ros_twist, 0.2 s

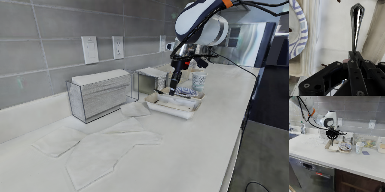R 644 -15 89, 14 10 -99, -52 85 1, 6. Camera 231 483 329, 72 -59 -38, -63 -78 1

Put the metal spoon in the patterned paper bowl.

twist: {linear: {x: 0.013, y: -0.134, z: 0.017}, angular: {x: -0.11, y: 0.23, z: -0.21}}
gripper: {position: 0.000}
